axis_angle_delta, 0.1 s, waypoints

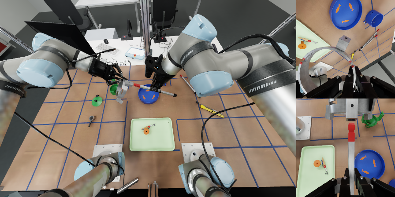R 429 -24 402, 2 42 -91, 100 -5 0, 12. L 482 129 424, 0 -71 -71, 82 -40 41, 6. Camera 182 -19 813, 41 4 -91, -2 -100 -5

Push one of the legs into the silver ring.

right position: -0.1 0.4 0.4; rotation: -0.94 0.35 0.00 1.9; gripper: 0.0
left position: 0.0 -0.1 0.0; gripper: 0.0
